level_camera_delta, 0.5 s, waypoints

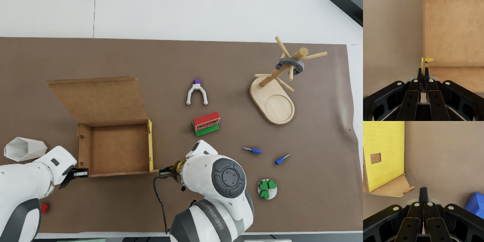R -19 669 -68, -34 94 -5, 93 34 15, 0. L -337 669 -75, 0 100 -1, 100 0 6, 6. Camera 751, 2 99 15, 100 -2 0

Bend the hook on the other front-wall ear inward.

R480499501500500500499 L499500500500500500494
